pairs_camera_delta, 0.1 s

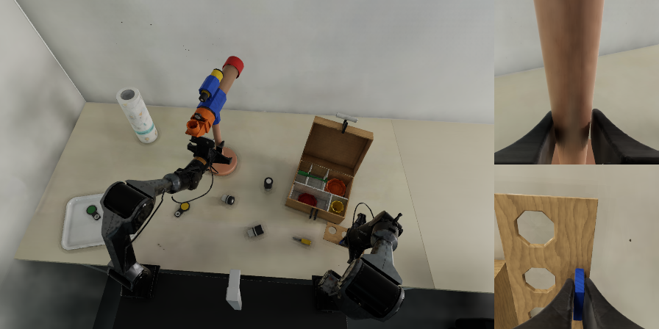R 328 258 937, -16 43 89, -37 80 -46, 7. L -108 -78 1041, 36 -56 75, 92 33 -19, 26. Camera 1021, 1 -48 -88

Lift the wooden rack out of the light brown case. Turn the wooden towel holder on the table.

R: position x=+7 y=+18 z=+18 rotation rx=+0.8 ry=-0.8 rz=-0.8 grip=-7 | L: position x=-1 y=+2 z=-1 rotation rx=-0.4 ry=-2.9 rz=-4.2 grip=-26
